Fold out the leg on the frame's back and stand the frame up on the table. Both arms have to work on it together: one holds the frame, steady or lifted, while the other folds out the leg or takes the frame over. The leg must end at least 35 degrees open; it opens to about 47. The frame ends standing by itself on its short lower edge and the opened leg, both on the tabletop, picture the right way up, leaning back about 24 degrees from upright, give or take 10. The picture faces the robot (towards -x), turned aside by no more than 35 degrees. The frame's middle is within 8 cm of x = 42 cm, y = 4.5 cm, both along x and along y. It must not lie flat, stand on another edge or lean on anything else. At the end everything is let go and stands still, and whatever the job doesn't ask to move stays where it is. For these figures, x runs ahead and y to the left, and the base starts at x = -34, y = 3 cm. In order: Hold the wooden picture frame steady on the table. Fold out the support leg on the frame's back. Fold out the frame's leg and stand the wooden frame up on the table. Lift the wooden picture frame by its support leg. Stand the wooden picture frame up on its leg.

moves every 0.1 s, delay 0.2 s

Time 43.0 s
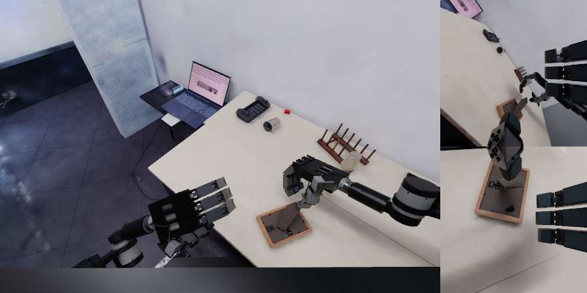C549 R570676336489590458494457410056e675606276 L496651313549569553544428553076e387644250 E500548

R498506497497508499500 L491490499504502497500
R498506497496509498500e491514495 L490491499504501497500e501500499
R498505497497508498500e491515493 L491492500504501498500e503500496
R497507494496507500500 L492493499503501498500
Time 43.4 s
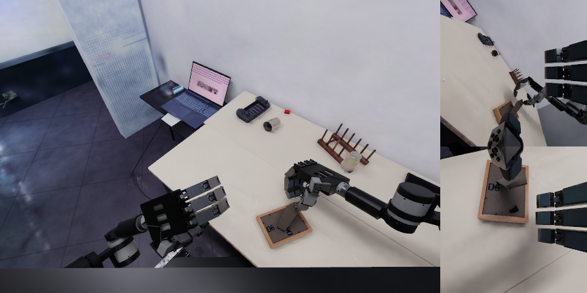C549 R569678336484588455482453414056e673609276 L492647313553564555542423549076e385644251 E500548

R497506496497506499500 L493493499503501498500
R497504497498506499500 L494494499503501498500
R497504497498506499500 L494494499502501498500
R498504498498505499500 L494495500502500498500
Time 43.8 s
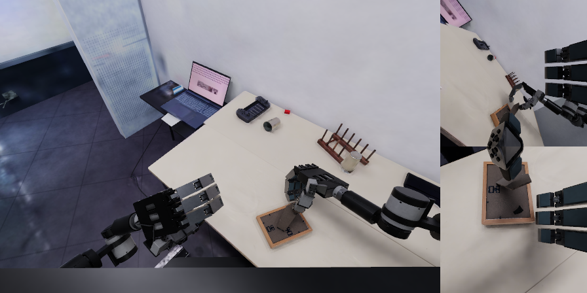C549 R568680334481586453472449419056e669614275 L489644312556559558540420544076e385644250 E500548

R498504497499504499500 L495496500502500498500
R499503498 L497497499
R498502498499502500500 L497497500501501499500e505501497
R498503498498503500500e493509493 L496497500e506501497
